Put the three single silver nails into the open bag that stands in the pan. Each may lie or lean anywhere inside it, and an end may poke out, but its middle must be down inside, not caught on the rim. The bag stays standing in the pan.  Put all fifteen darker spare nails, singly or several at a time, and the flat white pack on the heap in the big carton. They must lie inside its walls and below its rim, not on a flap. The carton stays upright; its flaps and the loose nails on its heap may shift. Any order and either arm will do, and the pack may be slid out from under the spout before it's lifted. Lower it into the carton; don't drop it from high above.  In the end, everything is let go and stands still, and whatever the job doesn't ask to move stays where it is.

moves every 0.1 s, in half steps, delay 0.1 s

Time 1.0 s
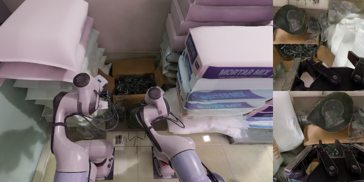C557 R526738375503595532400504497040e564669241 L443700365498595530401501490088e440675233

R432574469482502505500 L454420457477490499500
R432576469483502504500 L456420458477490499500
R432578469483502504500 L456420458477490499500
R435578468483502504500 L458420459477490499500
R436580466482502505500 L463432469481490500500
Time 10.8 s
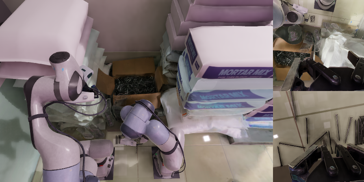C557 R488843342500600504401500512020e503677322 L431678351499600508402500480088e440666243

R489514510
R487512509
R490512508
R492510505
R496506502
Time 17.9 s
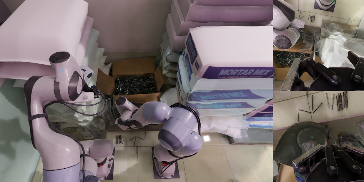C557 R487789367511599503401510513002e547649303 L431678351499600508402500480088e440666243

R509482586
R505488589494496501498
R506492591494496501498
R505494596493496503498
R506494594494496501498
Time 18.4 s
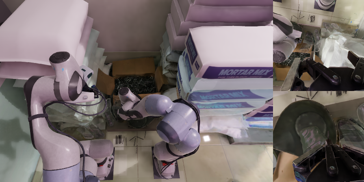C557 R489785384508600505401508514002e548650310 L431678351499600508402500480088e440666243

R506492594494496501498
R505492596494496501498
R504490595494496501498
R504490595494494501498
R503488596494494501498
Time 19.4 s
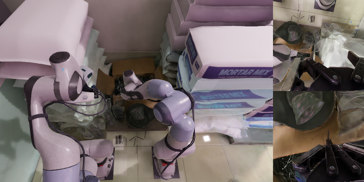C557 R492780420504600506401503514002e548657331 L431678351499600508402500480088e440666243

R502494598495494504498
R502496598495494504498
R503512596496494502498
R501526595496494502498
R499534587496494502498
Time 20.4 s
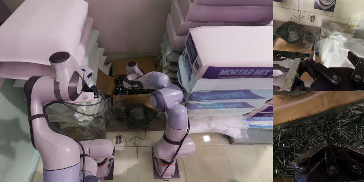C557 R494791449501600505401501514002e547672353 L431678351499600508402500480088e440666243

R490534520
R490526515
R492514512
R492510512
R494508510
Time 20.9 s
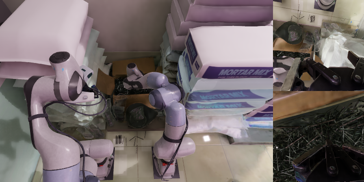C557 R494798451502600504401501513002e546677357 L431678351499600508402500480088e440666243

R494510510
R494512510
R494516510
R494510510
R494504510
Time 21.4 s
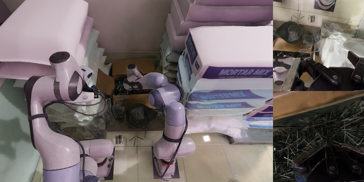C557 R494801451502600504401501513002e545678358 L431678351499600508402500480088e440666243

R494498510
R495496508
R496496507
R498498503
hold
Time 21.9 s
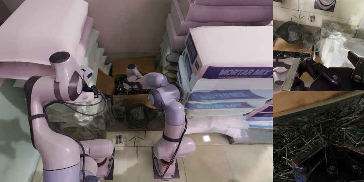C557 R493801453501600505401501513002e545679359 L431678351499600508402500480088e440666243

hold
hold
hold
hold
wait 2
R499498497499500502516
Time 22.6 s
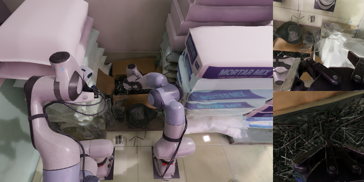C557 R493801453501600505401501511002e545679359 L431678351499600508402500480088e440666243

R499498497499500502516
R499498497499502502516
hold
R500464496
R501428491
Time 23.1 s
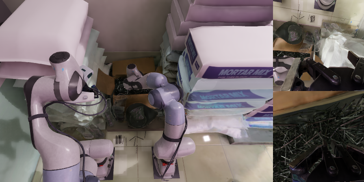C557 R493801453501600505401500511018e545679359 L431678351499600508402500480088e440666243

R504390474
R508362453
R517374425497498501500
R526400403494496498500
R533430388491494499500
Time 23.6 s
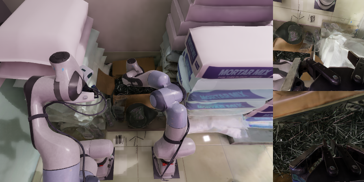C557 R492784451500600504401499512018e547672352 L431678351499600508402500480088e440666243

R537460382491494499500
R540478378490494501500
R541488377490496501500
R539492375491496499500
R536494376491496499500
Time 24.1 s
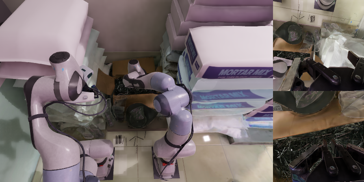C557 R496778434499600497400499508018e550662341 L431678351499600508402500480088e440666243

R532494378491496499500
R528496378493494500500
R525498379494494498500
R524500380494496498500
R521504381494496498500
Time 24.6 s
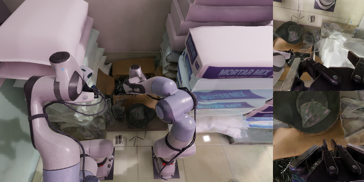C557 R498779415498599489400499504018e551656331 L431678351499600508402500480088e440666243

R517506383494496498500
R515508386494496498500
R510510388494496498500
R505512387494496498500
R502514390497496498500
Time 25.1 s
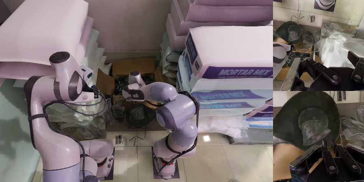C557 R497781396498598481400498500018e550653322 L431678351499600508402500480088e440666243

R496516391497496498500
R494518394497496498500
R493520399497496498500
R493526403497496498500
R494532406497496498500
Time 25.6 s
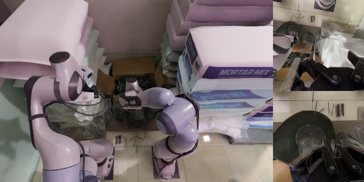C557 R492786377499596473400498497018e548651316 L431678351499600508402500480088e440666243

R494536409498496499500
R493542410
R493546415503498499500
R493550417
R492558419508502498500
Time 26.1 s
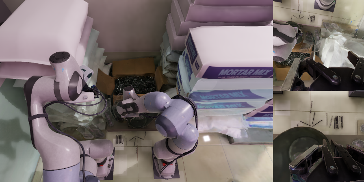C557 R488793361500595469400497492018e546651315 L431678351499600508402500480088e440666243

R493564422514504497500
R490570423515504498500
R491576425515504498500
R491580428517504499500
R492582434517504499500
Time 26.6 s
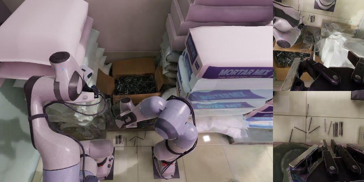C557 R483803348500597475400498492018e543652315 L431678351499600508402500480088e440666243

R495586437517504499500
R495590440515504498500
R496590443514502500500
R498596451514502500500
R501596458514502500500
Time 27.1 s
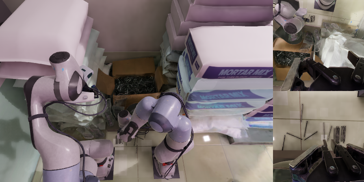C557 R480818338501599486400500492018e535657323 L431678351499600508402500480088e440666243

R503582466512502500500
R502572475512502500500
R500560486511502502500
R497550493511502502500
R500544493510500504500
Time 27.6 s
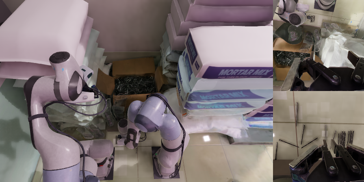C557 R481832334501600493400501493018e520665326 L431678351499600508402500480088e440666243

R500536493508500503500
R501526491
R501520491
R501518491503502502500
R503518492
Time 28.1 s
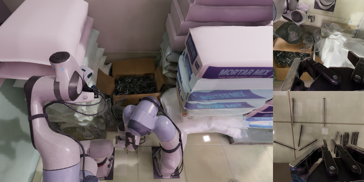C557 R480838334502600497400501492018e511671323 L431678351499600508402500480088e440666243

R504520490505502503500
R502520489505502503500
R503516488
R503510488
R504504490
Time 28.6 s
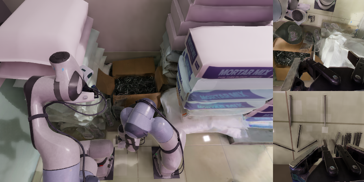C557 R480841334502600500400502491018e507673322 L431678351499600508402500480088e440666243

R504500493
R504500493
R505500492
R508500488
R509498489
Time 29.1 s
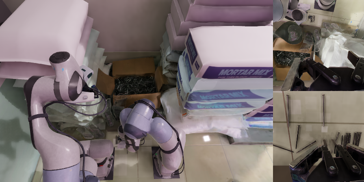C557 R479842334501600500400501493018e506674321 L431678351499600508402500480088e440666243

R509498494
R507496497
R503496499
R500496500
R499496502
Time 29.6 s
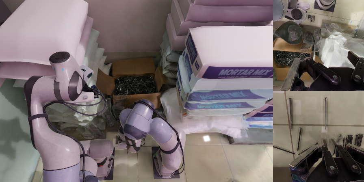C557 R481842333501600500400501493018e506674321 L431678351499600508402500480088e440666243

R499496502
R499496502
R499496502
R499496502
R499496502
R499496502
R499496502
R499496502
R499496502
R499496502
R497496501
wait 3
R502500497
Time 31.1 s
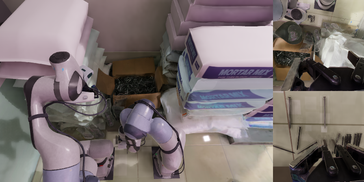C557 R480842334500600500400500493018e506674321 L431678351499600508402500480088e440666243

R502500497
R505484489496500500500
R506466480494500498500
R511468453489500498500
R514472438488502500500
R515482429488502500500
R515492431489502498500
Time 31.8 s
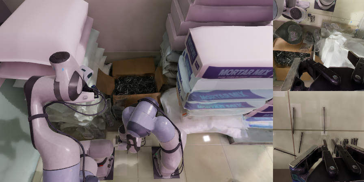C557 R481838328500600495400500493018e510671322 L431678351499600508402500480088e440666243

R511498453492500497500
R506504464
R506508473
R504512474496502500500
R504514472
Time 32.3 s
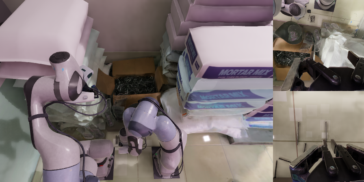C557 R483838320501600491400501492018e511670322 L431678351499600508402500480088e440666243

R499516471
R498518473
R498522477
R497528479
R496528483
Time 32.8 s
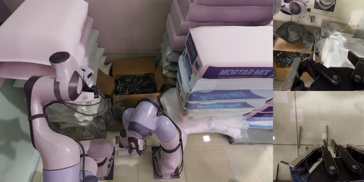C557 R484838317502600490400501492018e511670322 L431678351499600508402500480088e440666243

R497528486
R496526491
R495524492
R494522494
R494522494
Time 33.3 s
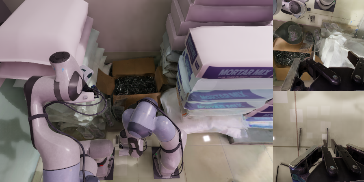C557 R484839315502599490400501492018e510671321 L431678351499600508402500480088e440666243

R496522495
R496518500
R493512503
R492506505
R494500506
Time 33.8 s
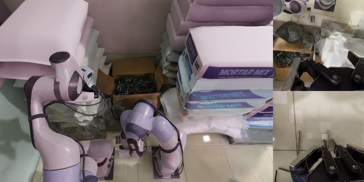C557 R484842314501599489400500493018e507673322 L431678351499600508402500480088e440666243

R498496503
R501496503
R502496501
R503496499
R503496499
R503496499
R503496499
R503496499
R503496499
R503496499
R503496499
R503496499
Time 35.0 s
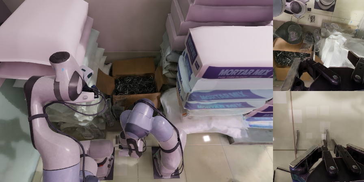C557 R483842315501599490400500493018e507674322 L431678351499600508402500480088e440666243

R503496499
R503496499
R503500499
R501504498
R501506498
R501508498
R501510498
R503512499
R502514501
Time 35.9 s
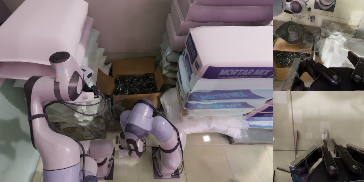C557 R483842314501599490400500493018e506674321 L431678351499600508402500480088e440666243

R502516501
R502516501
R502518501
R501518498
R501518498
R501518498
R501518498
R500516500
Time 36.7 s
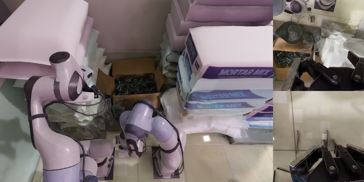C557 R484842314501600490400501493018e506674321 L431678351499600508402500480088e440666243

R497514501
R494508501
R492504502
R492500502
R493500503
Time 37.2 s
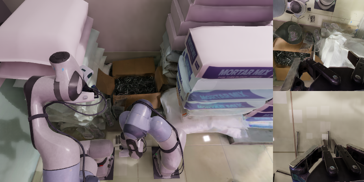C557 R484844314501599490400500493018e504676322 L431678351499600508402500480088e440666243

hold
hold
hold
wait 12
R503500499498500499481
R503498499498500499481
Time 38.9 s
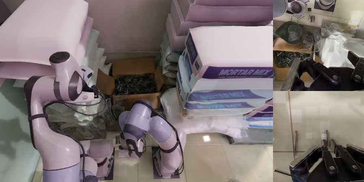C557 R483844315501599490400500493017e504676322 L431678351499600508402500480088e440666243

R503500499498500499483
R504498498
R504498498
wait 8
R504498498
R503484499
R502470501
R502428504486500500497
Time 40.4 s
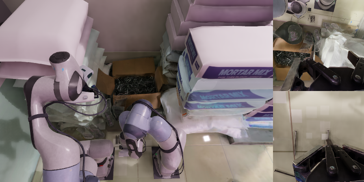C557 R483844315501599490400501493002e506675323 L431678351499600508402500480088e440666243

R499386509476500501497
R495360518470500502497e712404595
R497346534471500505497e731402576
R507370538481500504497e691418543
R514402530490500505497e640436511
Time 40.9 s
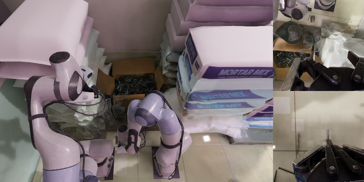C557 R481833313503597475400501494002e522669335 L431678351499600508402500480088e440666243

R518434521e589454488
R516464508
R513480499
R507486497507500500497
R503486502507500500497
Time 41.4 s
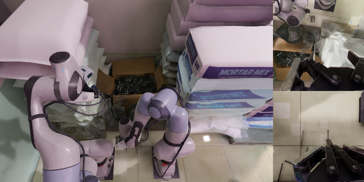C557 R483825316501595469400499493002e537664340 L431678351499600508402500480088e440666243

R501486506507500500497
R502486508509500501497
R504488509507500500497
R503492507
R501496506
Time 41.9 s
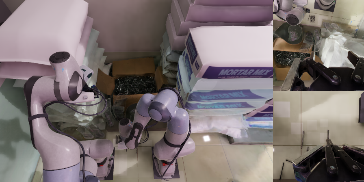C557 R483823316502596471400500493002e538662337 L431678351499600508402500480088e440666243

hold
R497502498
R495504497
R495504497
R495504497
R495504497
R495504497
R495504497
R495504497
R495504497
R496504495
R496504495
R497504498
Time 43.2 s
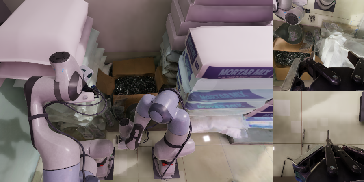C557 R483823316502596473400500493002e538661335 L431678351499600508402500480088e440666243

R496502500
hold
R496500502
hold
hold
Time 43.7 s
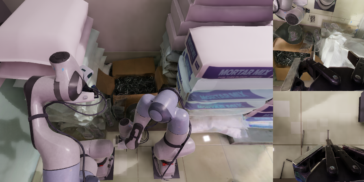C557 R483823316501596472400499494002e538662336 L431678351499600508402500480088e440666243

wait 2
R512472519499498497497
R520444539500496493497
R532414565499494490497
R545394593502492485497
R561390612506492483497
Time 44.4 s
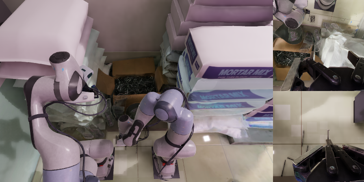C557 R482816319501594467400499494002e545659335 L431678351499600508402500480088e440666243

R574396618510490478497e558444378
R580412624511494476497e555464414
R578420630508500477497e552480448
R569434627509518482497
R556450614509532489497
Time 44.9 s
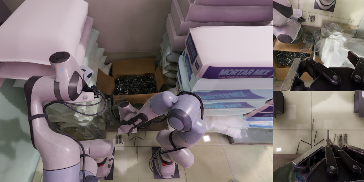C557 R489798338508594468400507495002e560652323 L431678351499600508402500480088e440666243

R540466590510542495497
R531474570508546498497
R525478565510546499497
R521480571510548499497
R521486575513548499497
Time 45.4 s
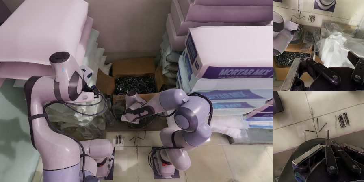C557 R496792356501596472403508524002e568652321 L431678351499600508402500480088e440666243

R522490578513550499497
R521494579514550497497
R521496579513550494497
R522498581513550494497
R525502584513550491497
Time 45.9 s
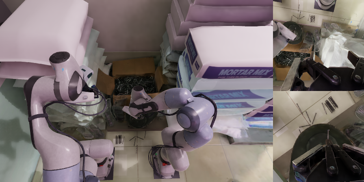C557 R498789371490597479417503555002e572652320 L431678351499600508402500480088e440666243

R529506589512552489497
R534510592513552487497
R534518595513552483498
R533524590513548480497
R529522573514536478497
